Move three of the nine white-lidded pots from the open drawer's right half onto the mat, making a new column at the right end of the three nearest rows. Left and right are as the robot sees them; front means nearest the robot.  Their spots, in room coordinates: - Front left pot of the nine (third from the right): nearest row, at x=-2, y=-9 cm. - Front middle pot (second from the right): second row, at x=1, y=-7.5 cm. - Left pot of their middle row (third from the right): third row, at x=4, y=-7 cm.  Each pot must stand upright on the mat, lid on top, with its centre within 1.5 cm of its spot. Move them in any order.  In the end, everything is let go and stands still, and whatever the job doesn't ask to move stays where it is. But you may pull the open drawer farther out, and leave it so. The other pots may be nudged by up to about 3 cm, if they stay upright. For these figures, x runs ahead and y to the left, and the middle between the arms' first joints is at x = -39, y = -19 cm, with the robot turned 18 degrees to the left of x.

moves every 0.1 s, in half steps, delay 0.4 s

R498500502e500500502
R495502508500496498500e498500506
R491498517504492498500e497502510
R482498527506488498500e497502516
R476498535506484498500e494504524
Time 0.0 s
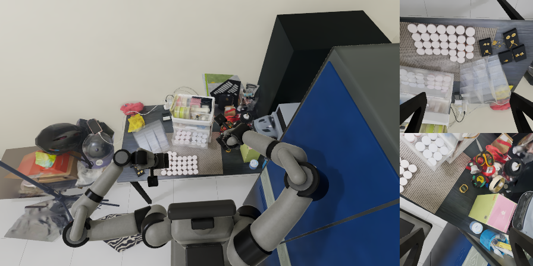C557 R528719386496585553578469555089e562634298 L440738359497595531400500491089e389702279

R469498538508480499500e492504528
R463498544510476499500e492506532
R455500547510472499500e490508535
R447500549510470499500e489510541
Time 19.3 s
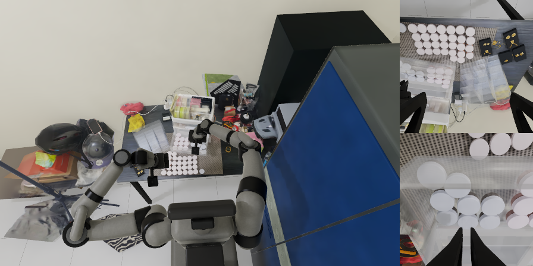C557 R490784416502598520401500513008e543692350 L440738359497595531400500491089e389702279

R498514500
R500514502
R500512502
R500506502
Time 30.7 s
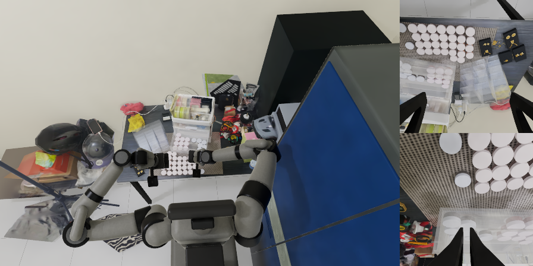C557 R490781391502591542400498508007e557683344 L440738359497595531400500491089e389702279

R492534530472500502500
R502524538482504501500
R499532508490502499500
R495540492
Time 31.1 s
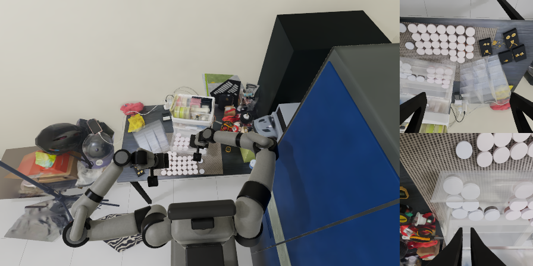C557 R492775404502596527401499512008e555682346 L440738359497595531400500491089e389702279

R495538490
R502528498
R502522500
R500520498
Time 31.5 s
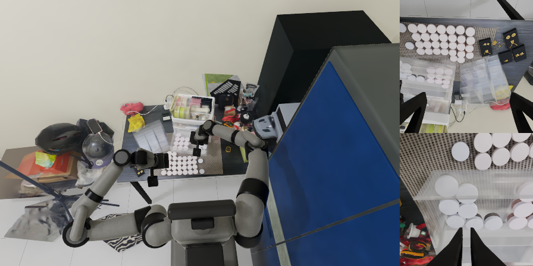C557 R491780409501599517401499514008e549688349 L440738359497595531400500491089e389702279

R500514498
R502512498
R502514500
R502516500
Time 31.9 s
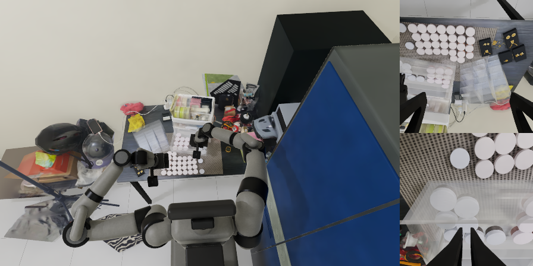C557 R491786409502599516401499514008e547692349 L440738359497595531400500491089e389702279

R500514498
R498506498
hold
hold
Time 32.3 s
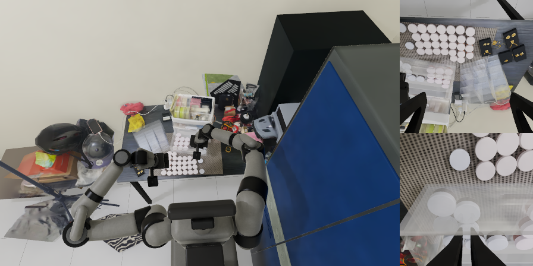C557 R492788409502599516401499514008e546693349 L440738359497595531400500491089e389702279

hold
R502506500
R504514500
R504518500
R500520498
R490512499
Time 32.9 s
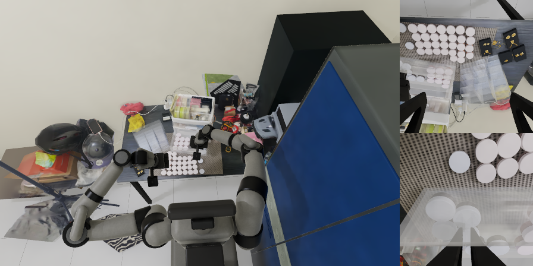C557 R491790409502599516401500514008e546694349 L440738359497595531400500491089e389702279

R482506499
R478506497
R480506497
R486506495
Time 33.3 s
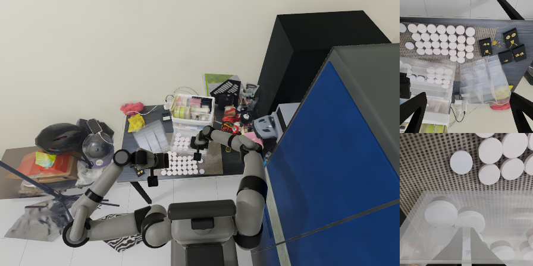C557 R492792410502599516401500514008e545696350 L440738359497595531400500491089e389702279

R496506494
R502488496496500498500
R504468496494500498500
R502468494480500501534
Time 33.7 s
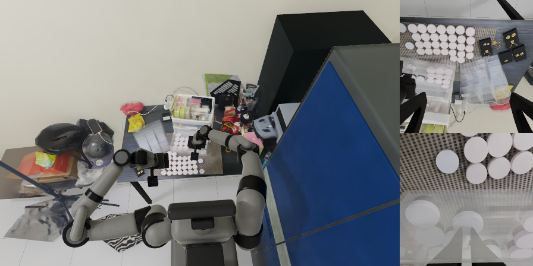C557 R487792410500599517401498514008e542696350 L440738359497595531400500491089e389702279

R498476494468500502534
R504498498480504501520
R495516490492500499500
R495524488
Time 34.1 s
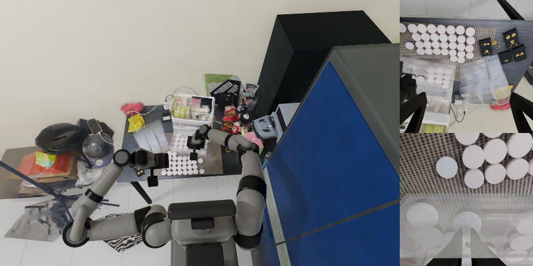C557 R486790408500599511401499513015e541696350 L440738359497595531400500491089e389702279

R498514496
R502504502
hold
hold
